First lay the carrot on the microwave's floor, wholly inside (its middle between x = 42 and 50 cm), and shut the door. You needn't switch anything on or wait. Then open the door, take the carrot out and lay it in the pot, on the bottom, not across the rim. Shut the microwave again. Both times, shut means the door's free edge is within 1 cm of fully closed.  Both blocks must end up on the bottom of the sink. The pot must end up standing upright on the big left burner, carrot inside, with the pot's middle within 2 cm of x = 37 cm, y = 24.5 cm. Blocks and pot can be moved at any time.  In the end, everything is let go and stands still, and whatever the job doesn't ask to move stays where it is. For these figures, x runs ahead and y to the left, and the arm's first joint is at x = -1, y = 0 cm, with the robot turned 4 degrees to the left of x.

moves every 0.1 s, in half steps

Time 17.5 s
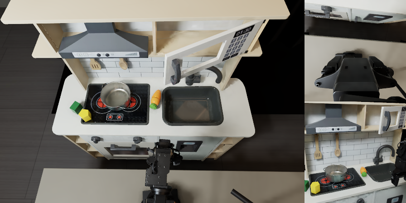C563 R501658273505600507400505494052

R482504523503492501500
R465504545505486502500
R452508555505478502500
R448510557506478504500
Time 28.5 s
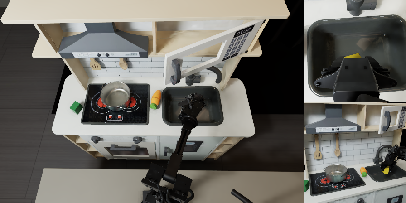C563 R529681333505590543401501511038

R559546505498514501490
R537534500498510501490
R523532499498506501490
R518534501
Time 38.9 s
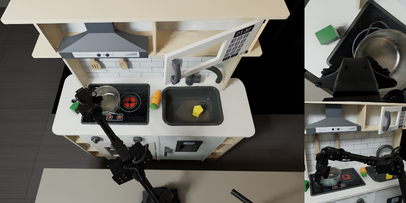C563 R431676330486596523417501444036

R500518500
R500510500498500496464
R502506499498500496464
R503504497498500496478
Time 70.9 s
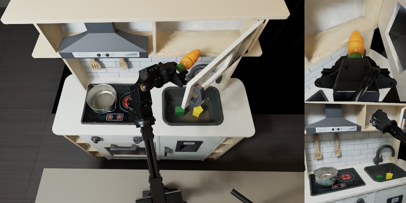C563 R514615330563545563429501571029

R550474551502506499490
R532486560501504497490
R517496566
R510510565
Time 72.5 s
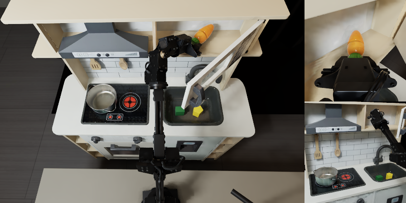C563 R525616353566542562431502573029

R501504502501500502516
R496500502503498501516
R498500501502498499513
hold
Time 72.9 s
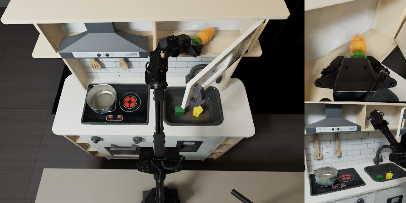C563 R525617354566542562431501572044

R499496498
hold
R499498498
hold
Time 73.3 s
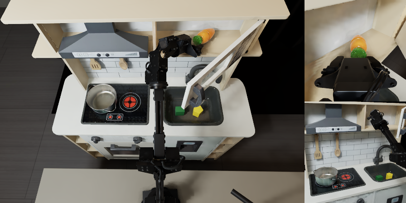C563 R525617354566542562431501572044

R499496498
R497496499
R499496498
hold
R499496498
hold
hold
R499496498
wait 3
R483482481
R469466463504502498500
R459464450
R447460442503496501500
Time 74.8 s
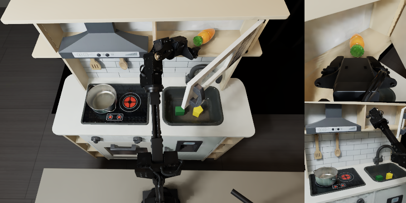C563 R521613349566542562431502573044

R451468436501492502500
R456474432501490502500
R459476428501492502500
R461478428499492503500
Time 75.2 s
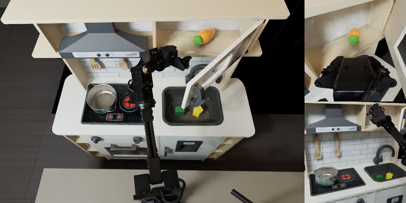C563 R513610337562544564428501569044

R460480426500492504500
R461484428499490503500
R462482427501490502500
R462484427499492503500
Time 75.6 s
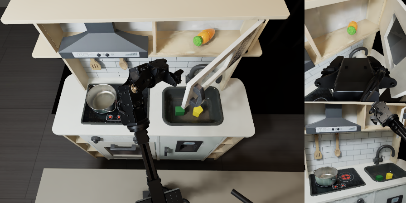C563 R506608323558547566424502565044

R466484425500492504500
R470484424500490504500
R480486422499490503500
R489488422499490503500
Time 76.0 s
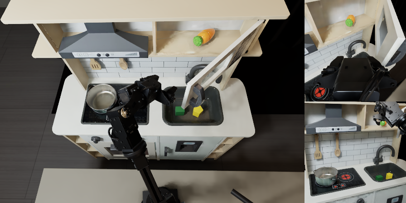C563 R501606309554550568421501561044

R509496424495490504500
R528498427493492505500
R545502437498496505500
R557506450503496503500
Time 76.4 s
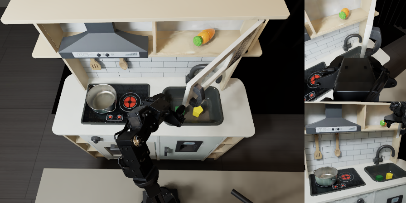C563 R506606297548554570417502556044

R561512459510498498500
R561516463516500496500
R551520472515498494500
R547518473517502493500
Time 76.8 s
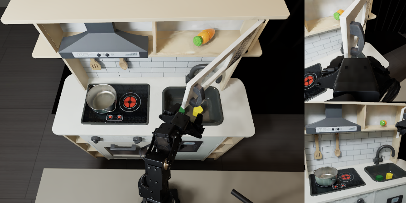C563 R515611293544546577413501549044

R540520487516502491500
R536522498517502493500
R522526526507504495500
R513526547499506498500
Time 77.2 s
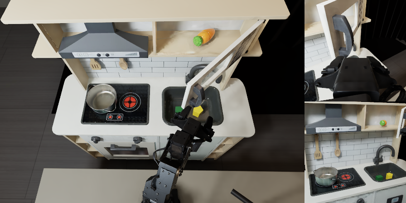C563 R521614295548536580414500551044

R479512563497494497500
R463508566496494500500
R449504569496490500500
R451506575495492498500
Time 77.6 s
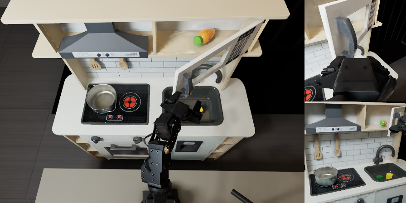C563 R515614306545535582412499548044

R458506574495494498500
R462508575493494499500
R469508574495496498500
R472508577497496497500
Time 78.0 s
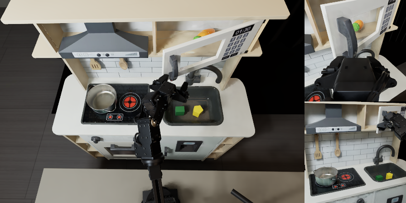C563 R508614320542536584411499545044

R475508580497496497500
R480508580
R489510550
R494512546496498500500
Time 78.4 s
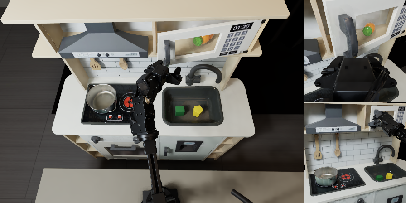C563 R505614331541537583410500544044

R496506547
R498504546
R499508533497498499500
R503508527
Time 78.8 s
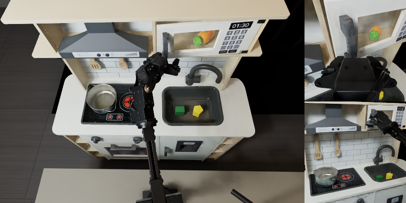C563 R504614338540537584410500543044

R503506527
R505506526
R505506522
R504506516
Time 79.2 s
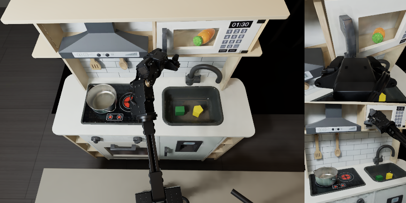C563 R504614342540537584409500542044

R504504516
R505504517
R506504519
R505506513
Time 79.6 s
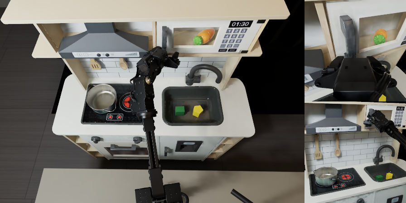C563 R504614344539537584409501542044

R505506511
R503504512
R505504511
R505504511
